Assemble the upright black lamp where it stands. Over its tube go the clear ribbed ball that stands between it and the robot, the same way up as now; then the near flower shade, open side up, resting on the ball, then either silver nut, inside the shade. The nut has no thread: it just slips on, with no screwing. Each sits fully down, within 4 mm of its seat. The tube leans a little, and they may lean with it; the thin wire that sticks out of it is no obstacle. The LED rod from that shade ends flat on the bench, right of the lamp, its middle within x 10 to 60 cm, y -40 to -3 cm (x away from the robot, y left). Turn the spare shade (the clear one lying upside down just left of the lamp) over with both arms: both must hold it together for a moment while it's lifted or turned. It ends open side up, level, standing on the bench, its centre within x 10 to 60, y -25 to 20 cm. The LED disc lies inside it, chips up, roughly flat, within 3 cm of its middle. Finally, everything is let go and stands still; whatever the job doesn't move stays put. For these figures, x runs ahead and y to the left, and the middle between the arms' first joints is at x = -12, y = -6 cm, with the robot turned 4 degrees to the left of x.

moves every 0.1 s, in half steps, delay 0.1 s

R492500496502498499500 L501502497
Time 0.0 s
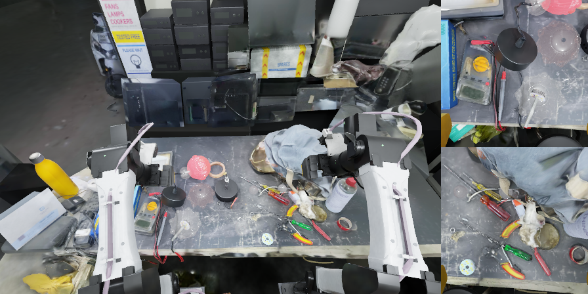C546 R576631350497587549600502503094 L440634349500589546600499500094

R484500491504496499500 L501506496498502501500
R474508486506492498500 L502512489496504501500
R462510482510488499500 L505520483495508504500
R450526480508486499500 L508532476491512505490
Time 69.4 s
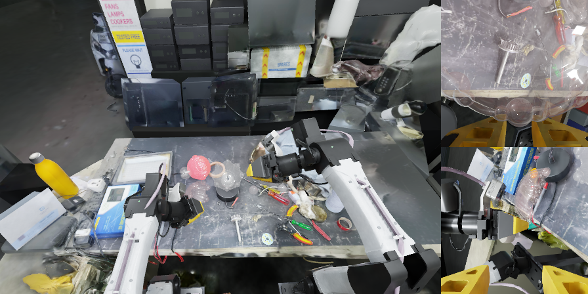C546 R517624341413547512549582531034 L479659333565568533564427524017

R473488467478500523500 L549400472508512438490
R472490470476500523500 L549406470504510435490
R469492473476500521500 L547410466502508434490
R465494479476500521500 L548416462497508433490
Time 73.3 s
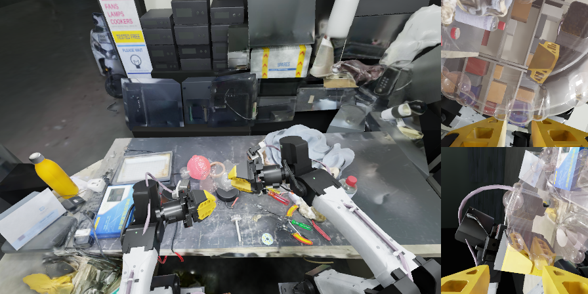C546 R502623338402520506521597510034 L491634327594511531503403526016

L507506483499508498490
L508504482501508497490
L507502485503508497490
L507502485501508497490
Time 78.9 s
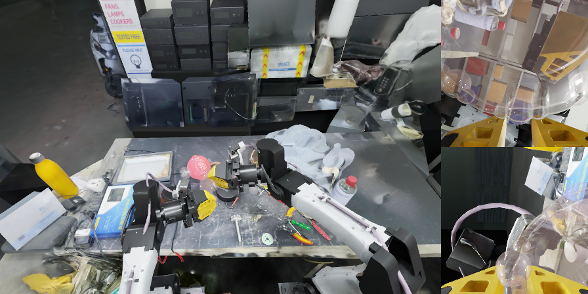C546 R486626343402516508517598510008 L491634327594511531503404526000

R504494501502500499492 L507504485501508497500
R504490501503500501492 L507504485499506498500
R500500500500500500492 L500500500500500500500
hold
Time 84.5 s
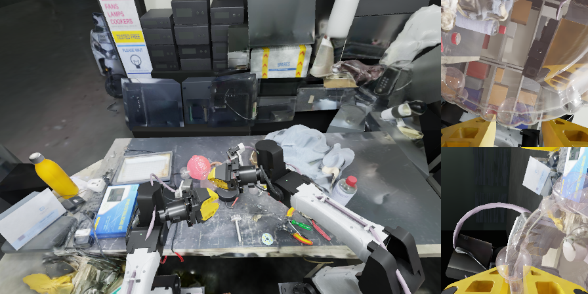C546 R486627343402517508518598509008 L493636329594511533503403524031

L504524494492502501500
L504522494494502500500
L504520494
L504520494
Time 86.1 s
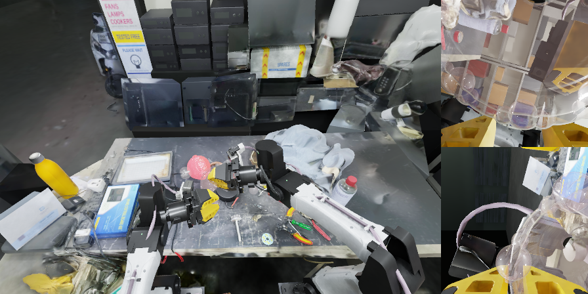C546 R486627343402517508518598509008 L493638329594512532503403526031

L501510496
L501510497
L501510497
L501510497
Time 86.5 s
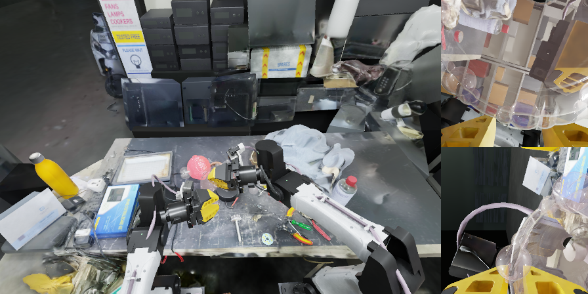C546 R486627343402517508518598509008 L494638329594512532503404526031

L501510497
L501510497497500499495
L501508497497500499495
L501504497497500499490
L501504497496500499490
L501506497496500499490
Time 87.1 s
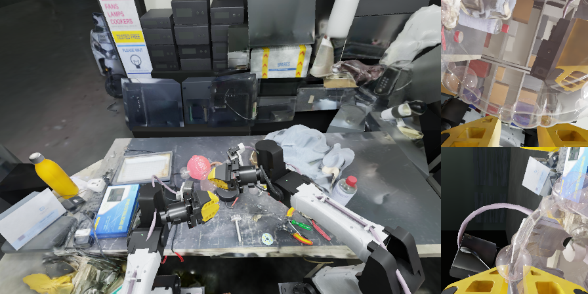C546 R486627343402517508518598509008 L494638328594511532504403524020

L502508499494500500490
R501496502 L502508499494500500492
R501496502 L500510500493500498493
R501496502 L500510500493500498495
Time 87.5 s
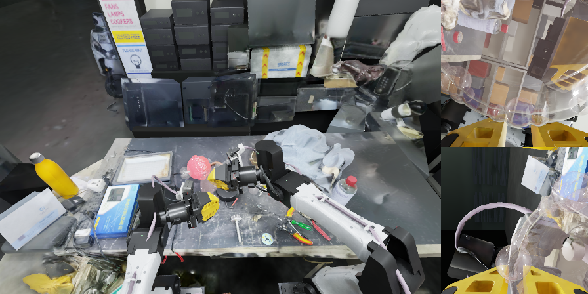C546 R486628342402518507518598509008 L494638328594511532504403524016

R501496502 L502510499491500499495
R501496502 L502510499491500499505
R501496502 L502510499493500498500
L502510499493500498500
L502510499491500499500
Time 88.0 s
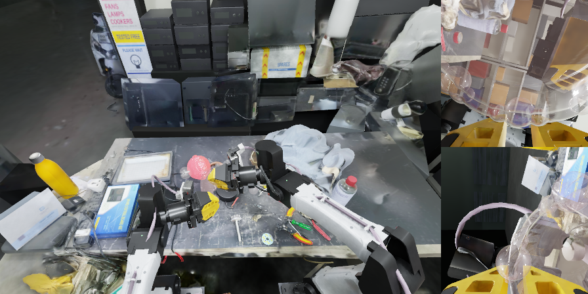C546 R486627343402517507518598510008 L494637329594511532504403523016

L501512497491500499500
L501512497491500499500
L501512497491500499500
L501512497491500499500
L501512497491500499500
L501512497491500499500
L501512497491500499500
L501512497491500499500
L501512497491500499500
L501512497491500499500
L502512499491500499500
L502512499491500499500
L502512499489500500500
L501512497489500500515
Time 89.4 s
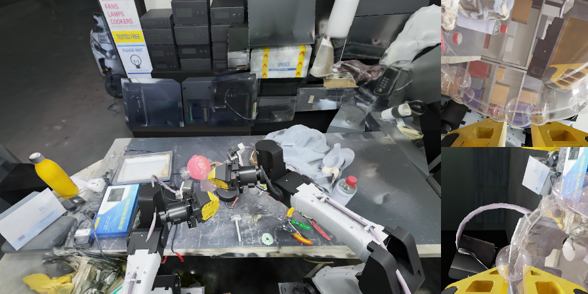C546 R486627343402517508518598509008 L494637328594511532504403523016

L499512498491500499515
L500510500493500498510
R500504500 L500506500
R500504500 L492498501497498499500
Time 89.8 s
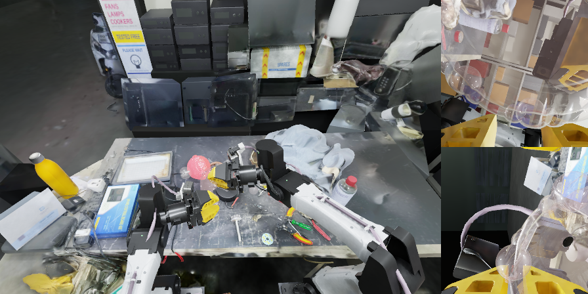C546 R486626343402516508517598508008 L494638328594512532504403525030

R500504500 L485488501500496500500
R507498495 L472484499503496501500
R514492493504500501492 L460478501508492506500
R521482488512498498492 L449482512517486511500
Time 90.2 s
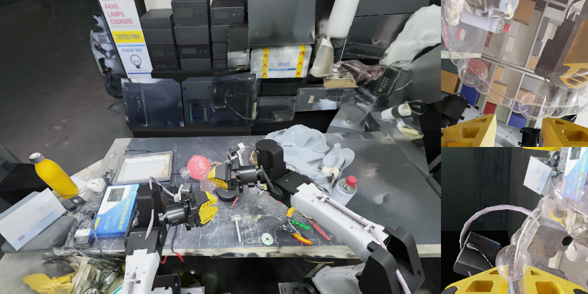C546 R486626342402516507517598508008 L490639327593514534503406533031

R526474484516496497492 L443480520527484516500
R514496486520492484492 L441476532534478524500
R502520487523488475492 L442476540536472530500
R488552490526486465492 L441476542534466535500
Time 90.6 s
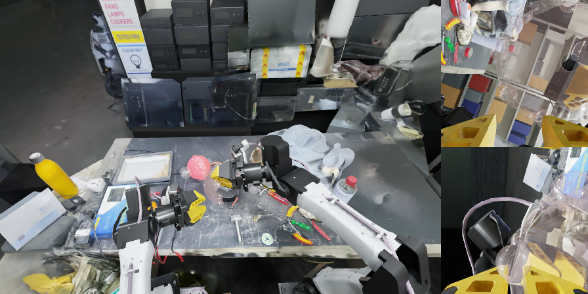C546 R490622339403522506522597512008 L481640331586520546507404529031

R475576496528484458492 L434482543525460534500
R471590496530484453492 L428480543520456533500
R473590497534486452492 L423476540518454534500
R478582497536486451492 L418476538516454533500
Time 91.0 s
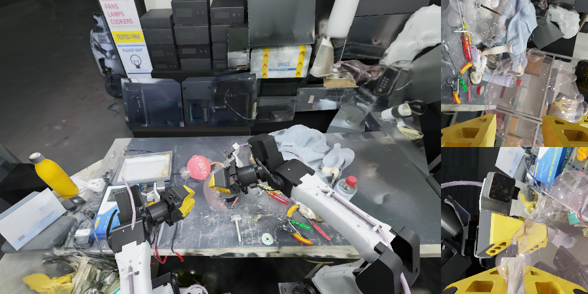C546 R487631336409541499540589522008 L471641338571528564516404524031

R478580499536486451492 L413476537513452531500
R481584500533486450492 L412476533511452532500
R483588500532486448492 L408472529509450531500
R486590497532486446492 L404468522509448531500
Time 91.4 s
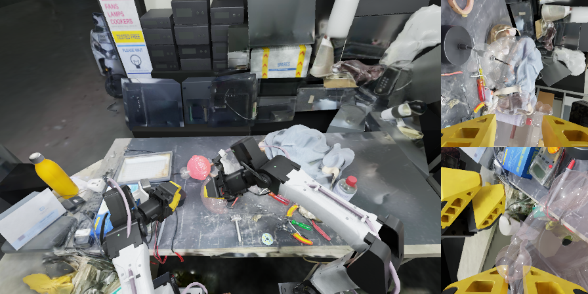C546 R483640333420561499556574537008 L459641343550535579524406526031

R486588497529486445492 L400466517509448531500
R488590496529486445492 L398464511509448531500
R491590499529486443492 L398460507508448529500
R494590496529486443492 L397458498508448529500
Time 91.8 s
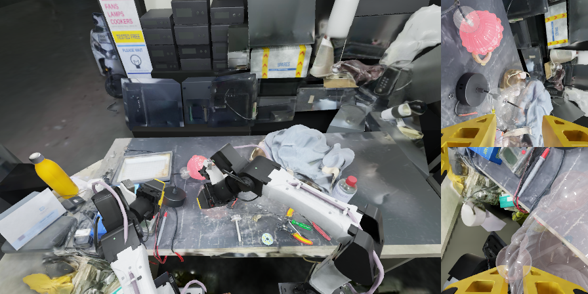C546 R479649330437577501567554550008 L444640345523539589529410532031

R495590498530486442492 L397454492508448529500
R497588497530486442492 L397452486506448530500
R499588498530486441492 L398450481506448530500
R501588497530486441492 L406454480506452528500
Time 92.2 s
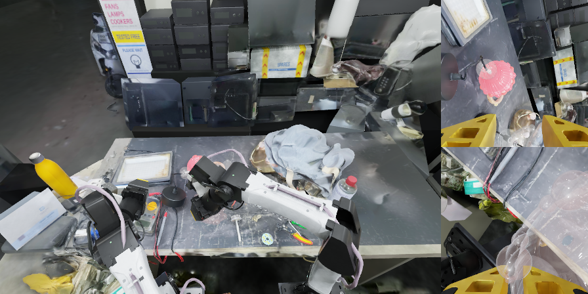C546 R476658327456590506573532560008 L430638344496540592530413539031

R502586499530486441492 L413458482504456524500
R504588499530486441492 L431466486502466518500
R504588501530486442493 L445468490501474515500
R513598508526488448494 L468482494501484508500
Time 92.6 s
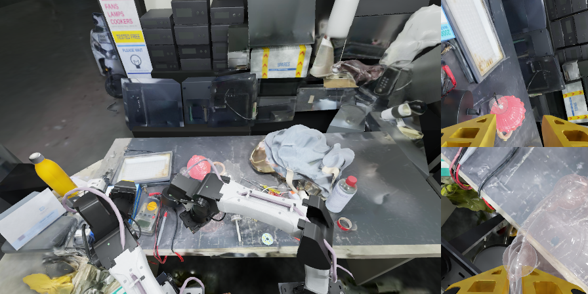C546 R472669324477597513573508568006 L420636342478539589530416545031

R522604515521490452494 L482498498499492504500
R529596517517492460494 L489504500498496501500
R533602520515492465494 L491504499
R540610516509492467494 L493504498
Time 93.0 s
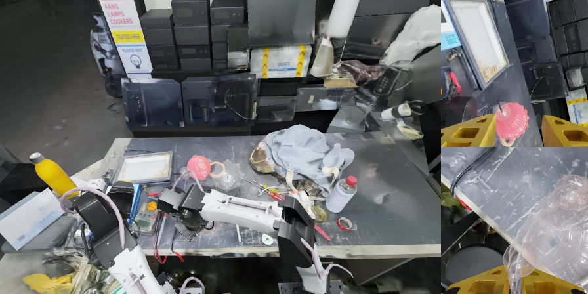C546 R470678326487597519572496570006 L419637342476540588530416546031

R552618513506494464494 L493502498
R555606510504494464494 L493500498
R553594511504496469494 L493500498
R547582513505496473494 L493500498
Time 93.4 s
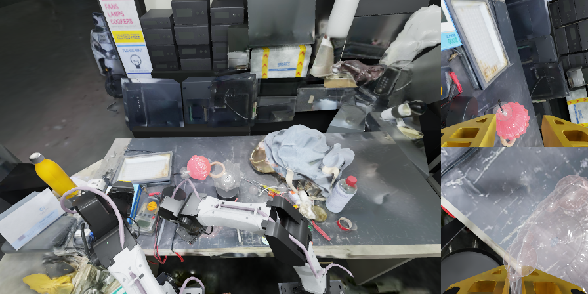C546 R471689327491598520570492571006 L419637342476540588530416546031

R550578514503498473494 L493500498
R553576513503498473494 L493500498
R553572511503498473494 L493500498
R551564507503496473494 L495500498
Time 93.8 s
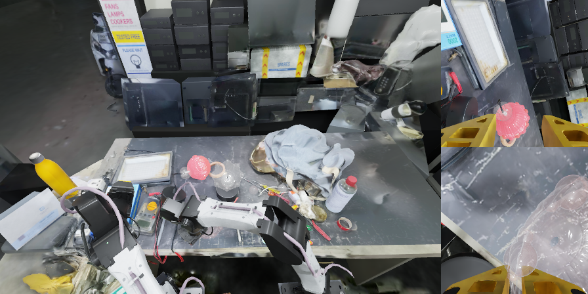C546 R471693329490597520571492570006 L419637342476540588530416546031

R551564505503496473494 L495500498
R550566503503496473494 L495500498
R552568503503496473494 L497500499
R552566503503498471494 L497500499
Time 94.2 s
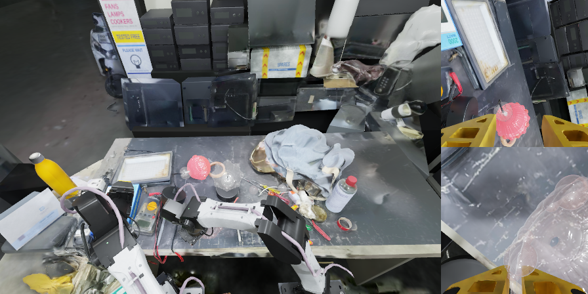C546 R471695329490597520571492570006 L418637342476540588529416546031

R554562502503498471494
R552556503503498473494
R550550503504498475494
R550548503504498475494
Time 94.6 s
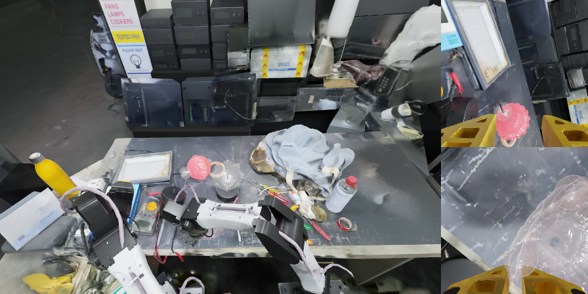C546 R471697329491598520570492571006 L418637342475540588529417547031

R552548503503498473494
R552548503503498473494
R552548503503498473494
R552548503503498473494
R552548503503498473494
R547546500502498476494
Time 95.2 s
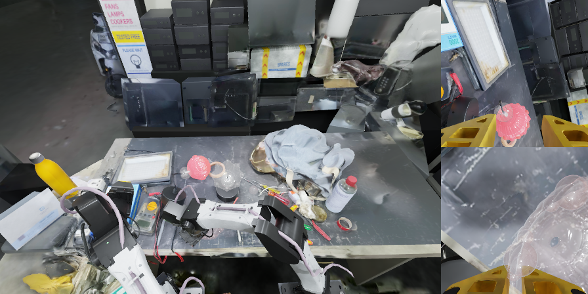C546 R472698330494597523570488570006 L418637342475540588529417547031

R537542495498498482494
R531538491495498485494
R528538490493498486494
R528538488493498486494
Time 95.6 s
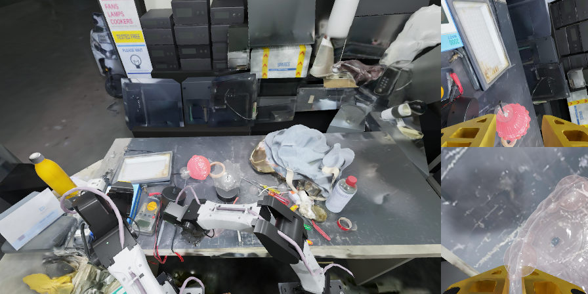C546 R474698331496597525569485570006 L418637342475540588529417547031

R528538488493500487494
R526538489493500487494
R528538488493500487494
R525536487492500488494
R525536487492500488494
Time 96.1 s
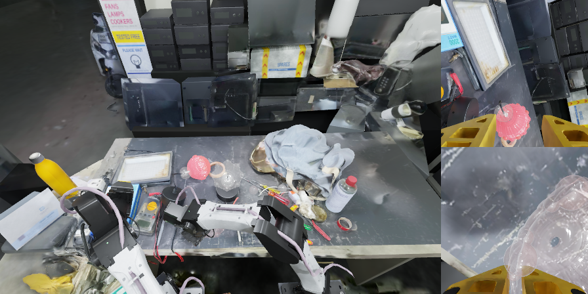C546 R474698331496597525569484570006 L418637342475540588529417547031

R525536487492500488494
R525536487492500488494
R499506490497498499530
R472476493503498509530
R483488493502500506520
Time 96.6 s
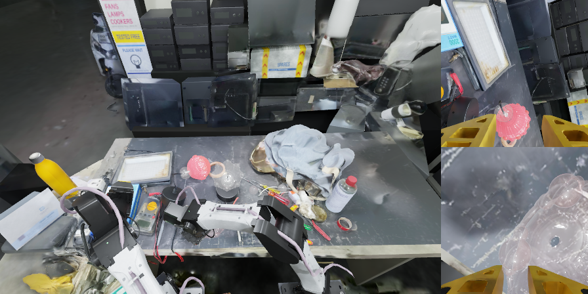C546 R474698331496597525569484570025 L418637342475540588529417547031

R494502496500500500500
R500508494
R502510495497500499500
R494488494501500502500
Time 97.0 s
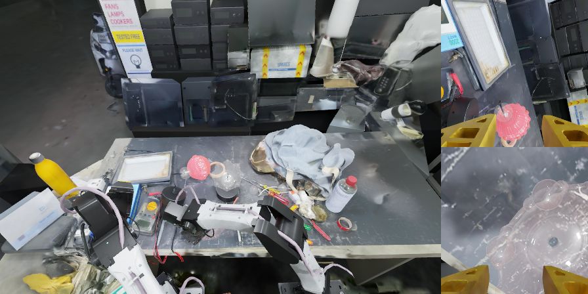C546 R474698331496597526569484570035 L418637342475540588529417547031

R483468495502500506500
R486446490503500509500
R490426484504498511500
R524432479503500508505
R550436480502500506505
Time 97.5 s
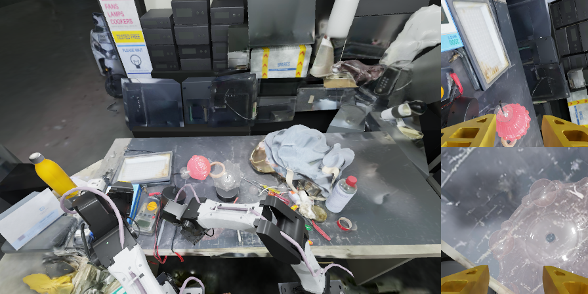C546 R474693331495596526570485570037 L418637342475540588529417547031

R593462480501500502510
R624492479499500496508
R637508485499500496511
R636508490499498498508
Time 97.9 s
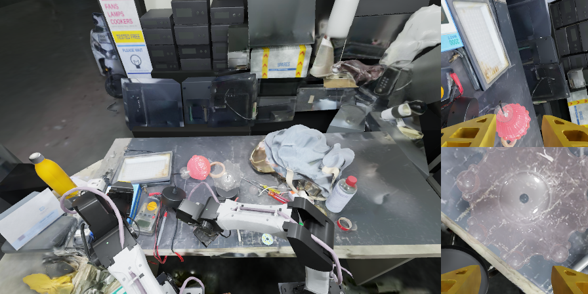C546 R491689328495596527571485569050 L418637342475540588529417547031

R632508489496498499509
R626510489492500501506
R616514491485506501505
R607516491479510501500
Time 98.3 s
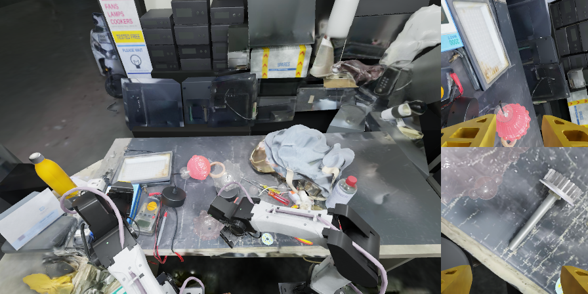C546 R511690328496597526574485566059 L418637342475540588529417547031

R599518492471514502500
R598522488464518500500
R584526485464516500500
R572530481467514501500
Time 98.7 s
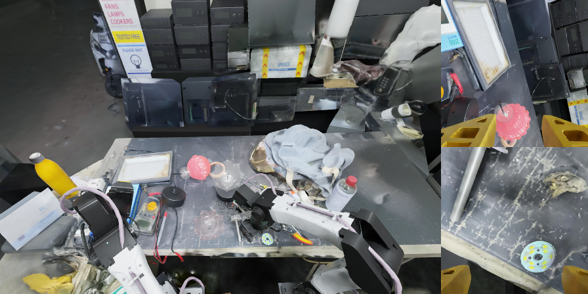C546 R529692331500599515582492556061 L418637342475540588529417547031

R555532476471506502500
R544534474475502501500
R527528473479498501500
R516522473485496501500
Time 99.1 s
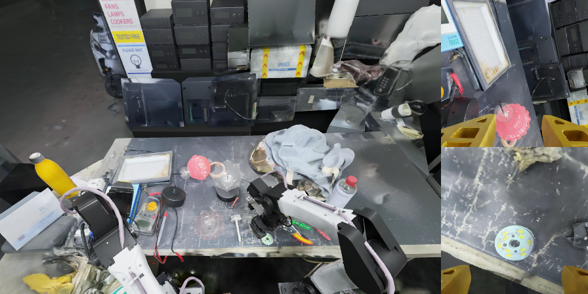C546 R538695331501600504587497550061 L418637342475540588529417547031

R506516475488496502500
R504514475488496502500
R505512477490496501500
R503512478490498501500
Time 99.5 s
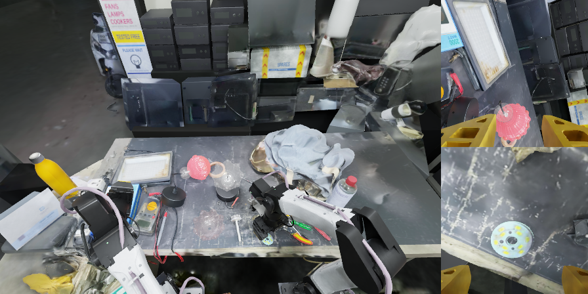C546 R539696331500600502586499551061 L418637342475540588529417547031

R505512477489498500500
R503510478489498500500
R503510480492498501500
R501510480492498501500
R503510480492498501500
R503510480491498499500
R503510480492498501500
R503510480492498501500
R503510480492498501500
R503510480491498499500
R503510480491498499500
R502508482492498501500
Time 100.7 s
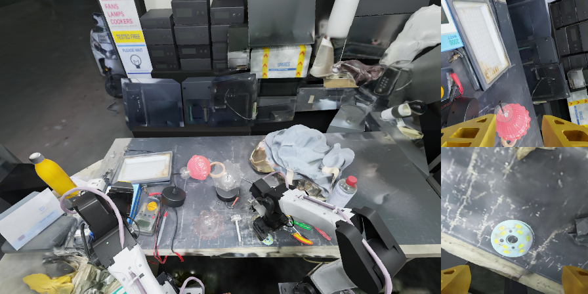C546 R539696330500600502586499551061 L418637342475540588529417547031

R501508485492498501500
R501508485492498501500
R503508484494498500500
R503508484494498500500
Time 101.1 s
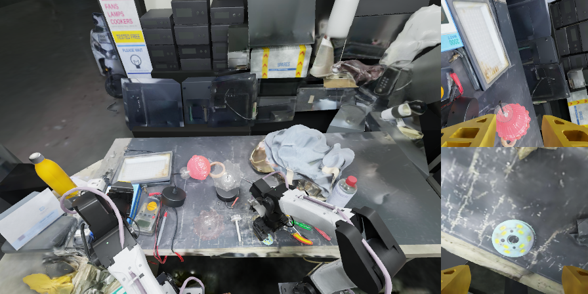C546 R539696330500600501586499551061 L418637342475540588529417547031

R503508484494500500500
R502506487494500500500
R502506487494500500500
R502506487494500500500
R502506487494500500500
R502506487494498500500
R502506489
R501506491
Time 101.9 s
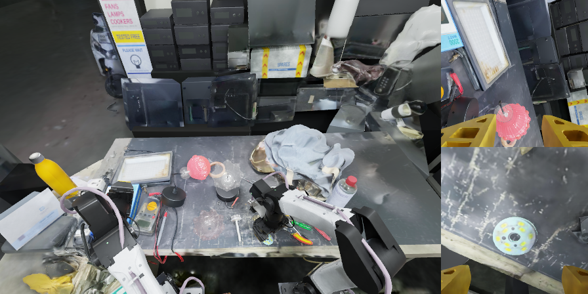C546 R539696329500600500586500551061 L418637342475540588529417547031

R502504493
R502504493
R502508493
R502512493
R502524493
R502534493
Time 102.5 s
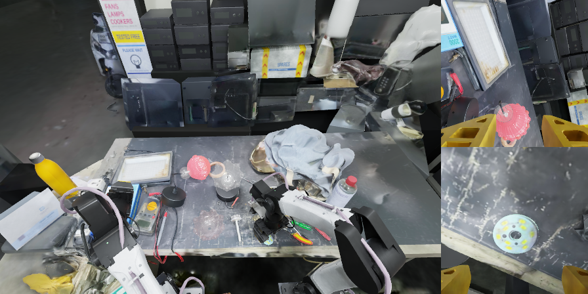C546 R539697328500600499586500551061 L418637342475540588529417547031

R500540494
R500540494
R500532494
R499528496
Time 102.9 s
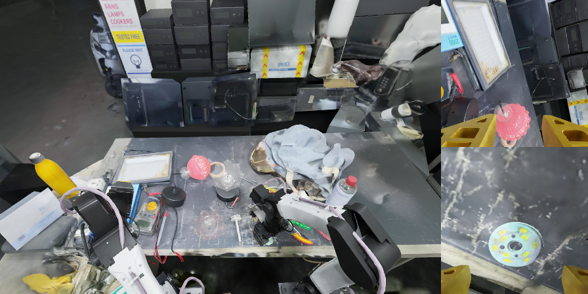C546 R540704327501600498586500551061 L418637342475540588529417547031

R499524496
R499522496
R499520496
R497518499
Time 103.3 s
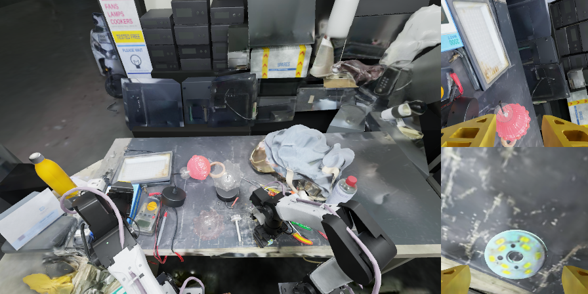C546 R540707327501600498586500551061 L418637342475540588529417547031

R497518499
R497516499
R497512499
R497508499
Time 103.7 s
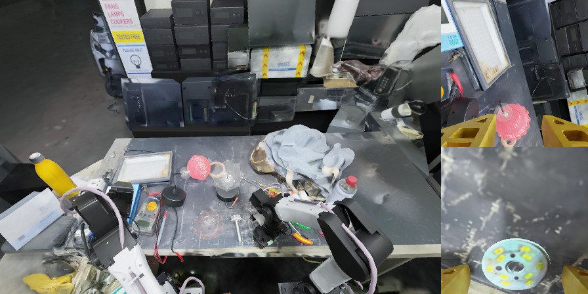C546 R540709327501600498586500551061 L418637342475540588529417547031

R497506499
R497504499
R497504499
R497504499
R497504499
R497504499
hold
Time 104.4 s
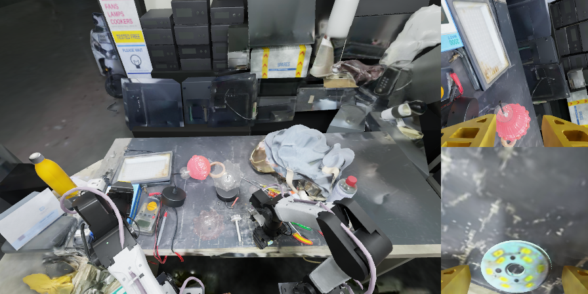C546 R540710327501600498586501551061 L418637342475540588529417547031

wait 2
R495500504501500502500
R493500509503500501500
R490498512503500503495
R488498515505500502495
R493500509503500501494
R500504500500500500494
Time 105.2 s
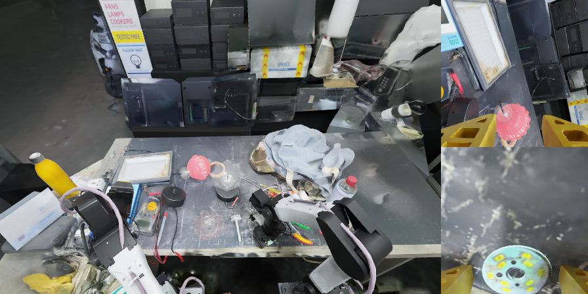C546 R539710328500600499586501551055 L418637342475540588529417547031

R493486509503500501494
R488470519506500504494
R481446524511498507494
R472422533513494508494
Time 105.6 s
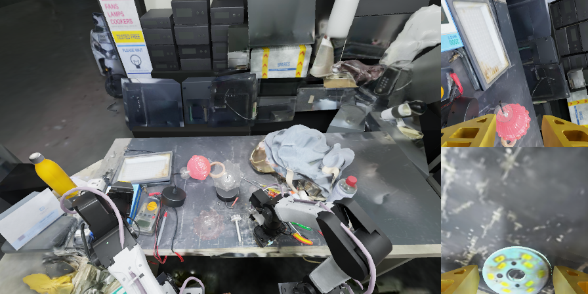C546 R539709328500600498586501551046 L418637342475540588529417547031

R462410535516486509494
R453412529513476508494
R448430521510466505494
R444444522508458504494
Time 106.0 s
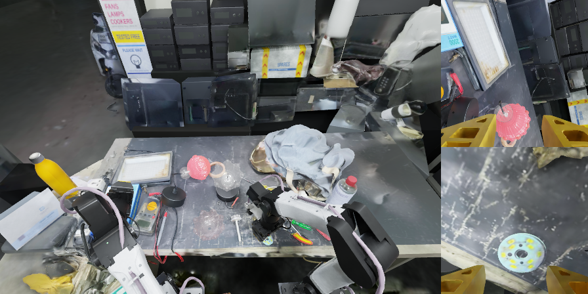C546 R535699330498600501581501559038 L418637342475540588529417547031

R442456521505452502494
R441466519502450499494
R440468517502448499494
R439462520504446501494
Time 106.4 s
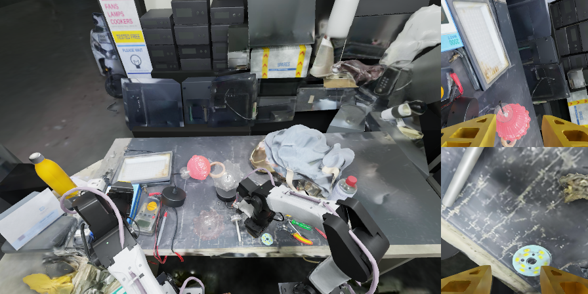C546 R527695332499600500565501576029 L418637342475540588529417547031

R437460520505446502494
R435458521505448502494
R424462519505454502494
R413466518505460502494
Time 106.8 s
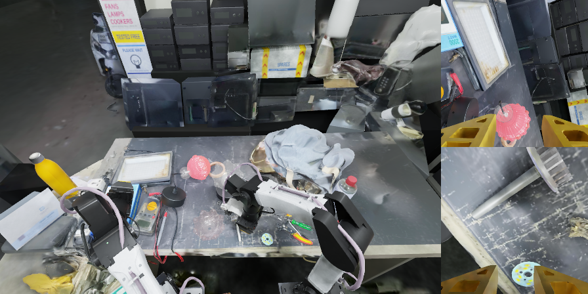C546 R519691334499600500546501589022 L418637342475540588529417547031

R405472519503472503494
R404476517503482503494
R411478517503490503494
R411478513503496503495
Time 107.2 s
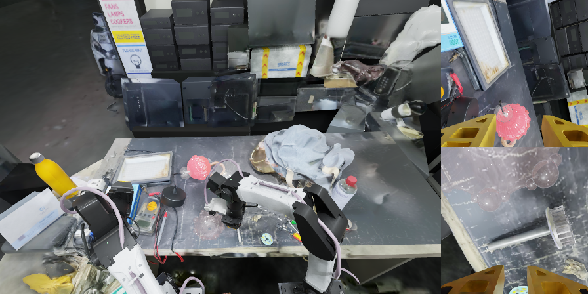C546 R503690337499600500531501595012 L418637342475540588529417547031

R407478514503500503495
R405480515504502505495
R405488513504504505495
R407492512501504504500
